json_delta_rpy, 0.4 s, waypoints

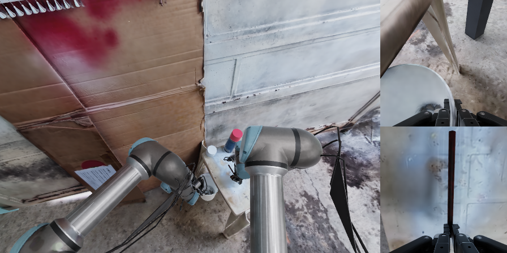R 525 -205 483, -29 -10 -95, 51 -86 -7, 7. L 465 29 363, -28 -48 -83, -79 61 -8, 10. Camera 121 -12 1663, 56 11 -82, 11 -99 -6

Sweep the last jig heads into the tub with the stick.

{"right": {"position": {"x": -0.3, "y": 0.3, "z": 0.0}, "rotation": {"roll": 0.1, "pitch": 0.2, "yaw": 0.2}, "grip": 0.00}, "left": {"position": {"x": -42.0, "y": 155.4, "z": -61.9}, "rotation": {"roll": -0.1, "pitch": 0.8, "yaw": 0.4}, "grip": 0.00}}
